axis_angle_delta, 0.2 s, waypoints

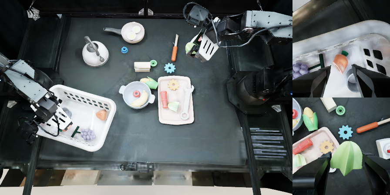R 79 -168 216, 24 46 -85, 89 -46 0, 40. L -166 320 66, -18 12 -98, 53 85 1, 37. Camera -318 -13 784, 35 0 -94, 2 -100 0

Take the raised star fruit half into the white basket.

right position: 0.0 0.1 0.0; rotation: 0.30 0.50 -0.81 0.7; gripper: 0.0
left position: 0.0 -0.7 3.5; rotation: -0.81 -0.39 0.43 0.8; gripper: 4.1
